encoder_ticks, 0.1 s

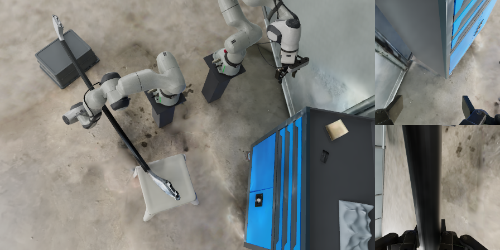R joints -97 85 -15 -69 -15 110 -112, -278 -657 327, -32 71 -63, 17 -61 -78, 28. L joints 4 -64 5 -162 3 126 8, 353 301 949, 48 2 -88, -3 -100 -4, 88. Camera 622 -669 2312, -21 23 -95, 49 86 10
950,3017,1872,1265,1878,3303,771,28,2093,1323,2102,210,2081,3479,2141,88

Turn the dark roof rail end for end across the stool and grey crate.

959,2962,1871,1193,1873,3320,765,0,2093,1323,2102,210,2081,3479,2141,88
